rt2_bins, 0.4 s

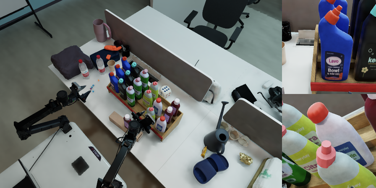R 422 -148 304, 91 26 -32, 5 -83 -55, 57. L 271 297 287, 99 2 -17, 2 -100 0, 57. Camera 46 -476 1364, 37 37 -85, 71 -70 1

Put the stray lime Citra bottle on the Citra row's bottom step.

0 136 123 129 133 129 122 86 128 128 128 128 128 128 88
